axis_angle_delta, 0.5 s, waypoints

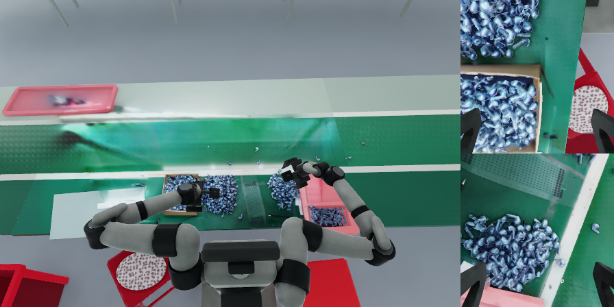R 406 -246 197, 13 47 -88, 88 36 32, 89. L 311 176 180, 1 -1 -100, -100 2 -1, 89. Camera -118 13 1260, 53 0 -85, -3 -100 -2

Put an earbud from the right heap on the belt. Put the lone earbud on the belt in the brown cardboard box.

right position: -2.1 -1.2 -7.3; rotation: -0.14 0.65 -0.75 16.8; gripper: 8.9
left gripper: 8.9
